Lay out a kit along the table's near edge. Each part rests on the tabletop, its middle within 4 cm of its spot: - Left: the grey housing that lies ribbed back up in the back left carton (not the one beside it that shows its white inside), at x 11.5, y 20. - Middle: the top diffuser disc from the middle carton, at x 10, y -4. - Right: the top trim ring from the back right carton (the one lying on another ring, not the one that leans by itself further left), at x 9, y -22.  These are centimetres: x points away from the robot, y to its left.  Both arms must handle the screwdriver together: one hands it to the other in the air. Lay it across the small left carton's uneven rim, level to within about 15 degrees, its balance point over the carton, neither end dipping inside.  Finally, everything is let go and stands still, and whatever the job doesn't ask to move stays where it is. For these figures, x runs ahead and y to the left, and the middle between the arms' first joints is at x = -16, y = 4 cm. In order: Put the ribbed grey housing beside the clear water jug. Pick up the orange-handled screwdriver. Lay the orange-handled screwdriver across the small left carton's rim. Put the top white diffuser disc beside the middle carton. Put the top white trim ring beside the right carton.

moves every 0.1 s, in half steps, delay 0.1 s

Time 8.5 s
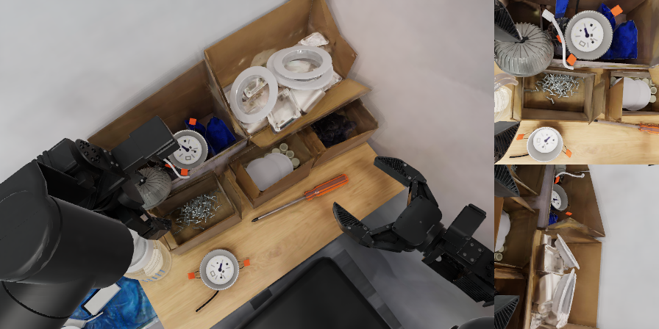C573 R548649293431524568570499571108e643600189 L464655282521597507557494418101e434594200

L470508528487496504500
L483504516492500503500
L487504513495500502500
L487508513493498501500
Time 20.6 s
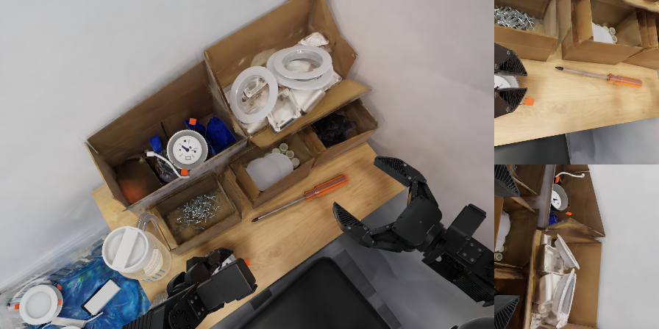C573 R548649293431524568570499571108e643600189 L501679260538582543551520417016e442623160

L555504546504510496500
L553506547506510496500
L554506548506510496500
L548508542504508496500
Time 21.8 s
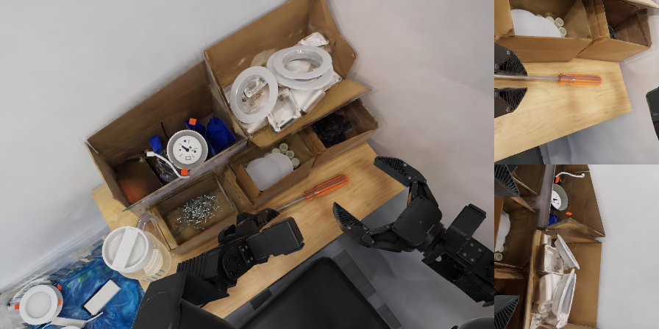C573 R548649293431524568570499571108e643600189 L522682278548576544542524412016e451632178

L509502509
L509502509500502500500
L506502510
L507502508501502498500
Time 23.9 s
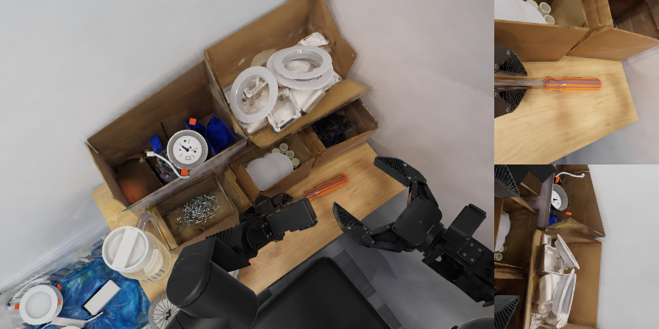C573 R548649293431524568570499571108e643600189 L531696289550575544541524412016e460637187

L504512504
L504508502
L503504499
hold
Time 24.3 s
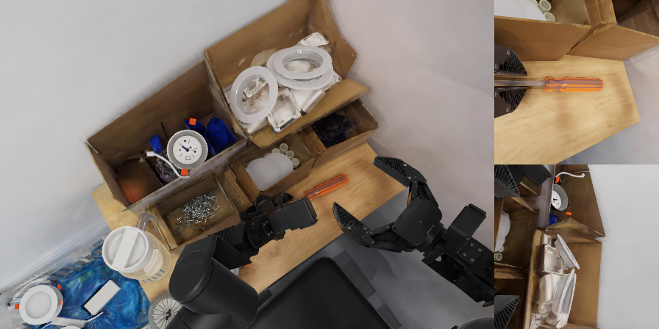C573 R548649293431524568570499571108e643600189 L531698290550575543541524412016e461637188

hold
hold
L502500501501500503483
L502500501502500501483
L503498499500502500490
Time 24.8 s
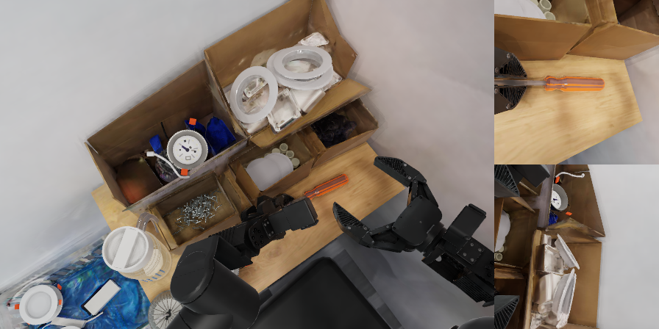C573 R548649293431524568570499571108e643600189 L531698290549575544541524412006e461637188

L500498500500502500495
L499500502500500500495
L499500502500500500495
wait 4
L494470490502496501495
L485440481506490501495
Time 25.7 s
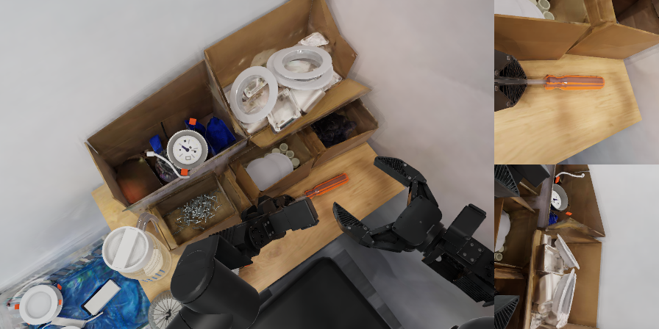C573 R548649293431524568570499571108e643600189 L531696289549576544541524412006e459637186

L465428471510486503495
L448434460512486504495
L434438453512484504495
L430442451512482504495
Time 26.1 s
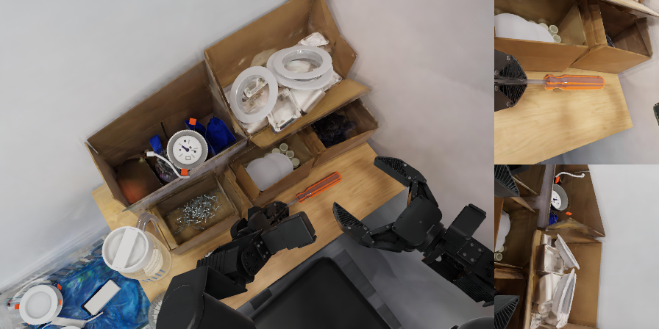C573 R548649293431524568570499571108e643600189 L521683282542573554549532419006e454635176

L429444450513482505495
L431444450512484504495
L427446454512482504495
L422444458513482505495e489468407
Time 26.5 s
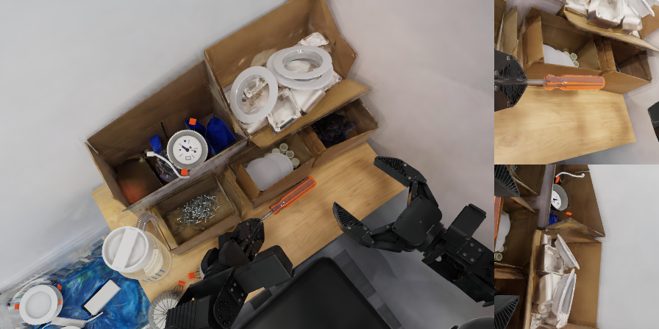C573 R548649293431524568570499571108e643600189 L507671272532568565558540429006e449630159

L426458478512484504495
L432472497510484503495
L438478507510486503495
L462488503505492503495
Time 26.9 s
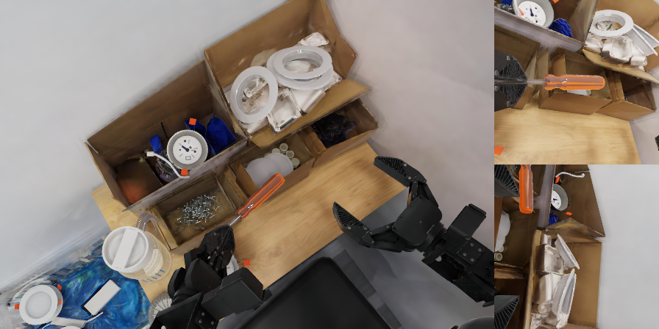C573 R548649293431524568570499571108e643600189 L493664270524563574564547439006e448626148

L471494508504494502495
L470494514504494502495
L466494514504492502495
L472496511504494502495
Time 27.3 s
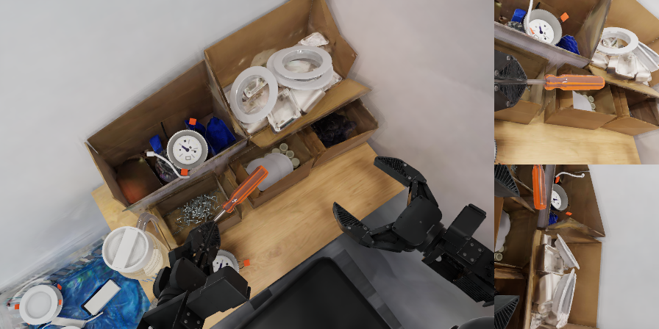C573 R548649293431524568570499571108e643600189 L487663272520562576566549443006e447625146

L480496508
L483498507502496501495
L484498505
L486498506502496501495
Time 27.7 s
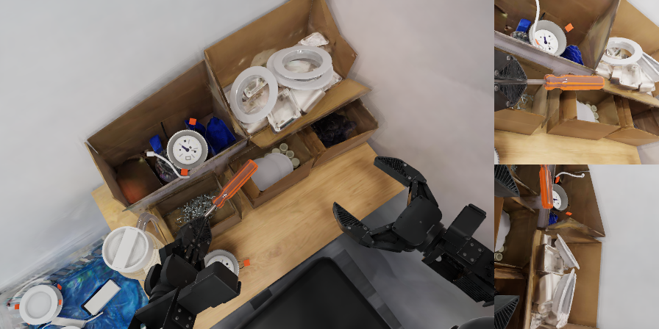C573 R548649293431524568570499571108e643600189 L484663274518561577567550445006e447624146

L486498506
L488498505502498501495
L491498504
L495498502
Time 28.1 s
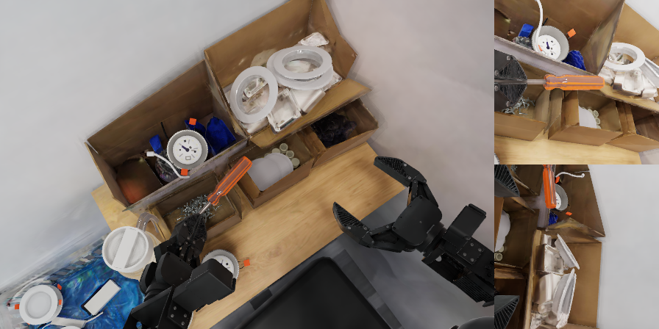C573 R548649293431524568570499571108e643600189 L482662275517560578568551446006e447624146

hold
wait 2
R494500499500498500500e499504502
R478496495504492500500e496514504
R454490488509482500500e494528508
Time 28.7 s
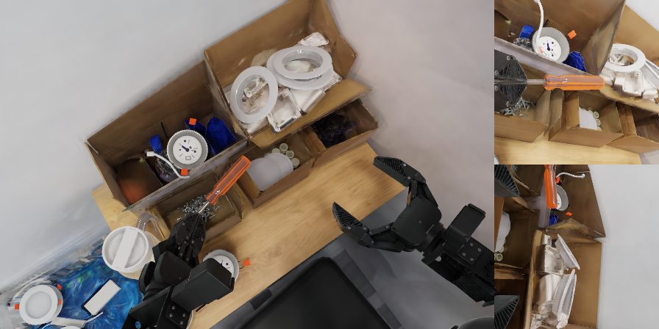C573 R546649293429524567568497573108e642602190 L482662275516560578568551447006e447624146

R433488482513472502500e488544514
R416488475516466499500e483558520
R405488470520460497500e478568527
R398488462522456496500e472574533
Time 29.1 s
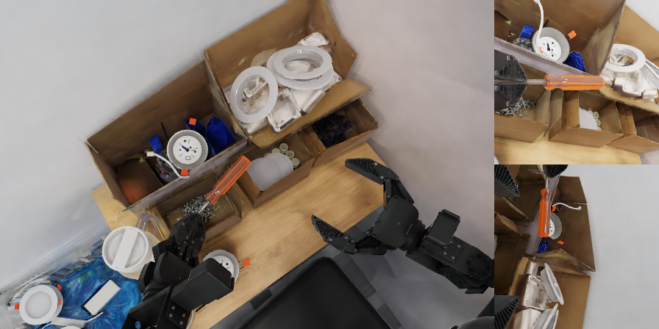C573 R530647287415519550548488587108e639612194 L482662275516560578568551447006e447624146

R397494459526452493500e464582540
R396500457528450489500e458584548
R404508460528450485500e451584556
R411514464530450481500e445582564
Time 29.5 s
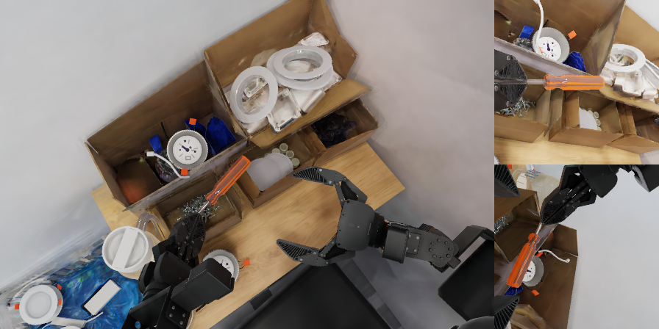C573 R510649277404521519512468594108e631627203 L482662275516560578568551447006e447624146

R421520474532454476500e440578570
R433524486532456472500e437570576
R443524498531460471500e433562580
R455524513531466469500e432554582
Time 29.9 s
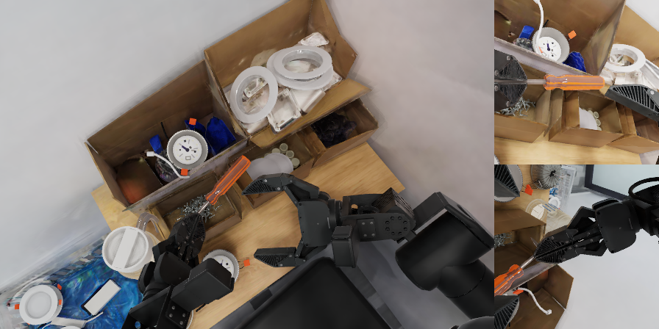C573 R497656272409541494473450583108e620640216 L482662275516560578568551447006e447624146

R468524524531470466500e433544580
R477516537528476467500e433534578
R484508546525482468500e435526575
R491502549524488470500e441518569
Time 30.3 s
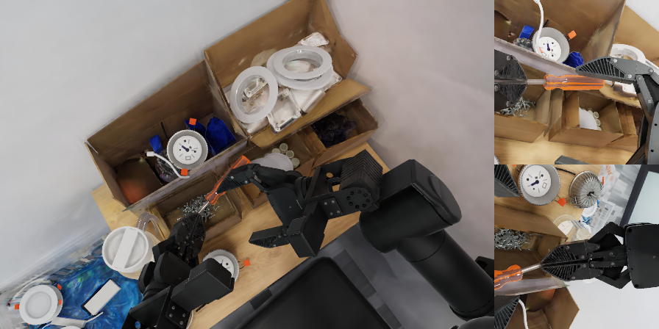C573 R494662278425565489445447565108e607648231 L482662275516560578568551447006e447624146

R494496548521492472500e447510561
R498492544516494477500e455506553
R499488538514496482500e462502544
R501490530511498488500e473500531
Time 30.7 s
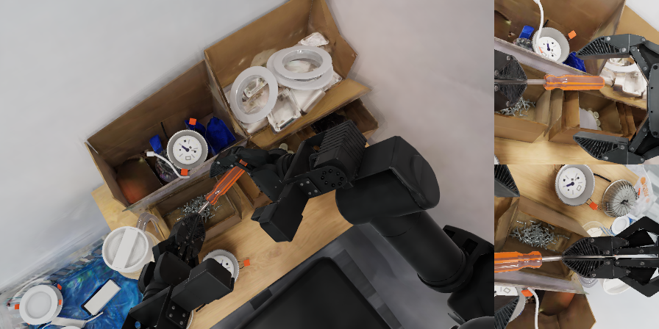C573 R494662287438579495433451556108e598650242 L482662275516560578568551447006e447624146

R499492515506500492500e484500519
R499496506e492500507
hold
hold
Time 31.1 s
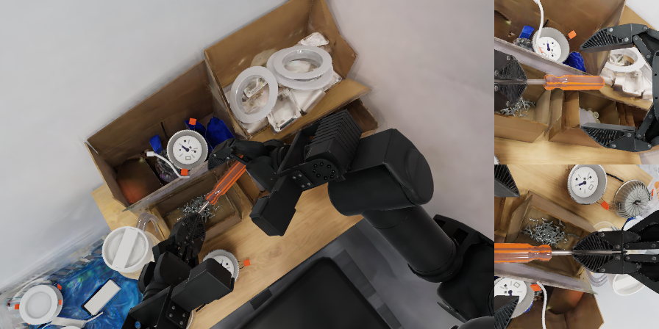C573 R494661289441581497431452554108e596650245 L482662275516560578568551447006e447624146

hold
hold
R500500500500500500460
R500500500500500500460
R500500500500500500460
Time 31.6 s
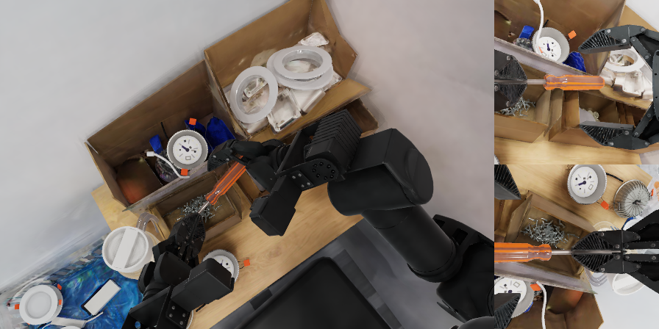C573 R494661289441581497431452554088e596650245 L482662275516560578568551447006e447624146

R500500500500500500460
R500500500500500500460
R500500500500500500460
R500500500500500500461
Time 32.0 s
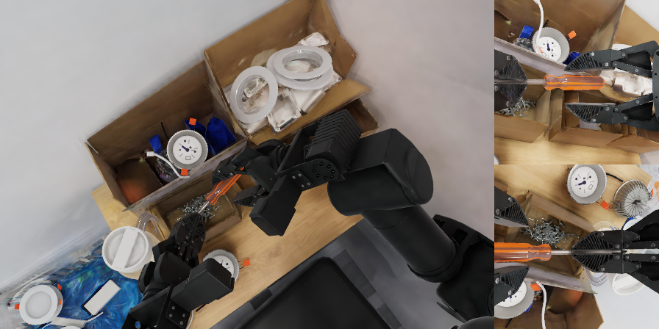C573 R494661289441581497431452554035e596650245 L482662275516560578568551447006e447624146

R500500500500500500475
R500500500500500500486
R500500500500500500487
R500500500500500500487
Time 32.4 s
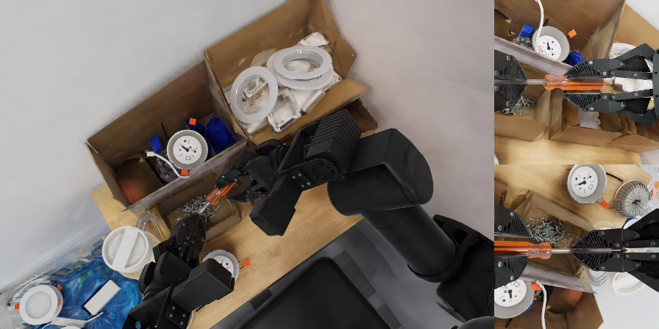C573 R494661289441581497431452554023e595650245 L482662275517560578568550446006e447624146

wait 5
L499500502502498501535
L500500500502500501535
L501502498498500499529
L504506496496500498512
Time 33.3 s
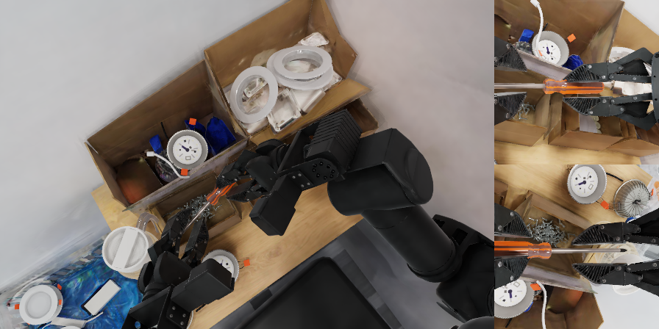C573 R494661289441581497431452554023e595650245 L481662275515560579568552448036e447624146

L505504498
L507502499
L506504496
L506504496
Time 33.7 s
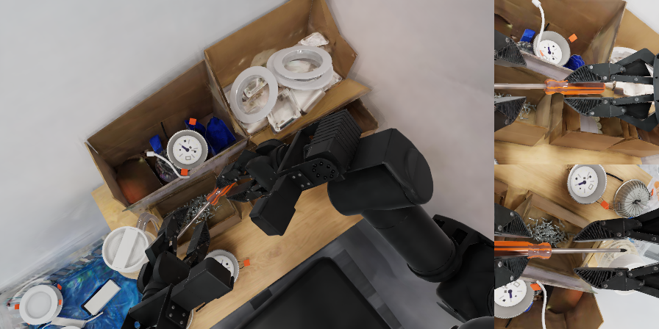C573 R494661289441581497431452554023e595650245 L481661275515560579568552448039e447623145

L505480473
L502454452
L483452444
L465464449
L462476456
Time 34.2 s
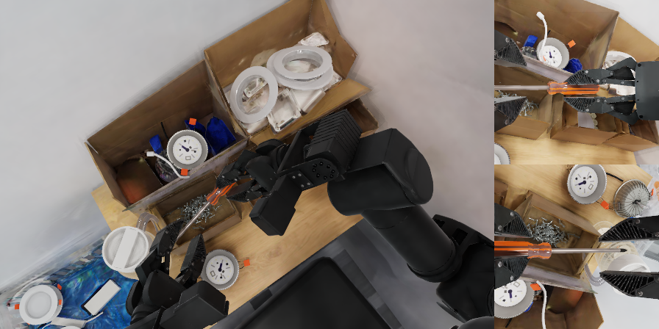C573 R494661289441581497431452554023e595650245 L478652266516560579568551448039e445614137

L462478456
L463478454
L461480458
L479494471
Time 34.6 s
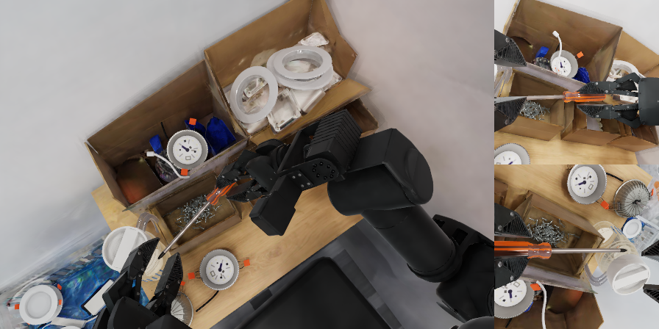C573 R494661289441581497431452554023e595650245 L470646259515559579568552448039e443601127

L481498475
L483496476
L480494477
L488496480
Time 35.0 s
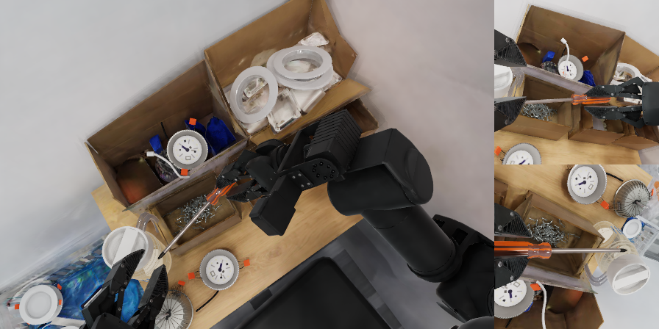C573 R494661289441581497431452554023e595650245 L466644254515560579567552447039e447597120

L490496484
L493496487
L494496490
L494498490
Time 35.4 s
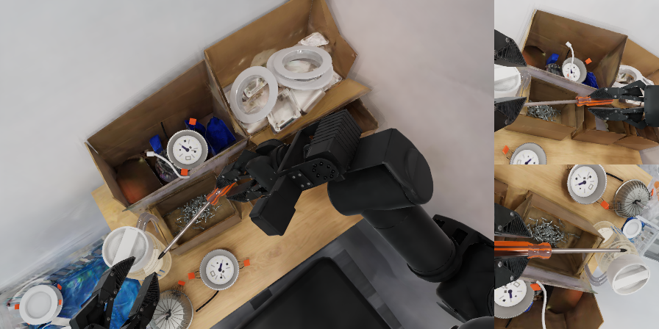C573 R494661289441581497431452554023e595650245 L464643252515560579567552447039e452599117

L495498488
L495500488
L497500492
L500502496
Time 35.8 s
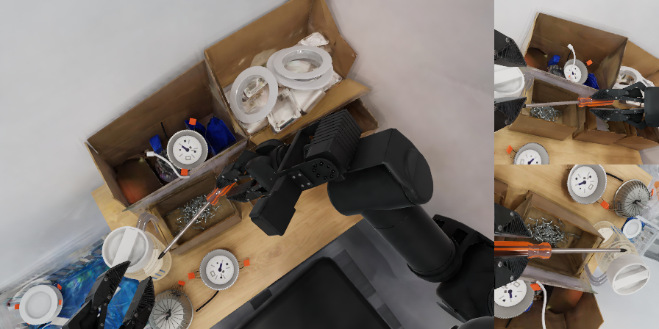C573 R494661289441581497431452554023e595650245 L463642251515560579568552448039e454600115

L501504498
L504504497
L504504497
L504504497
L504504497
L504504497
L503504499
hold
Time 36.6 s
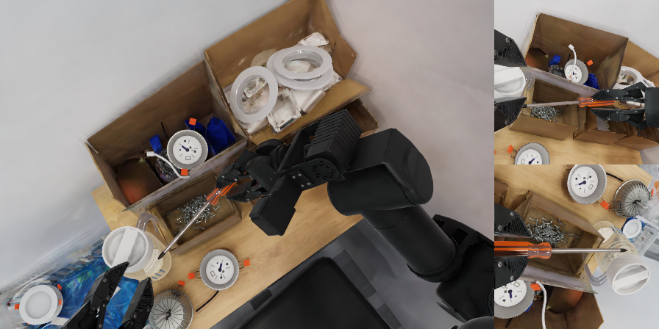C573 R494661289441581497431452554023e595650245 L463642251515560578568551447039e454600115

hold
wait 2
R493516501496496496490e490498515
R479546505487490482490e467494548
R470562514483486471490e449488575
